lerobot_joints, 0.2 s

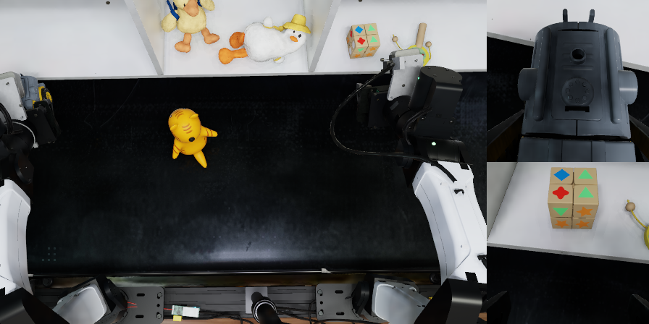R joints -6 79 48 -10 -11 -8, 392 -267 158, 75 9 -66, 11 -99 -1, 76. L joints 25 77 47 -12 10 7, 358 379 152, 74 14 -66, 21 -98 2, 60. Camera 62 1 899, 25 -1 -97, -1 -100 1
{"right_j1.pos": -6.4, "right_j2.pos": 79.1, "right_j3.pos": 47.8, "right_j4.pos": -10.0, "right_j5.pos": -10.5, "right_j6.pos": -8.5, "right_grip.pos": 83, "left_j1.pos": 25.0, "left_j2.pos": 76.6, "left_j3.pos": 46.8, "left_j4.pos": -11.9, "left_j5.pos": 10.4, "left_j6.pos": 7.2, "left_grip.pos": 65}

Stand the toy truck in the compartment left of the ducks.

{"right_j1.pos": -6.4, "right_j2.pos": 79.1, "right_j3.pos": 47.8, "right_j4.pos": -10.0, "right_j5.pos": -10.5, "right_j6.pos": -8.5, "right_grip.pos": 83, "left_j1.pos": 23.9, "left_j2.pos": 85.2, "left_j3.pos": 53.9, "left_j4.pos": -10.2, "left_j5.pos": 9.4, "left_j6.pos": 6.4, "left_grip.pos": 54}
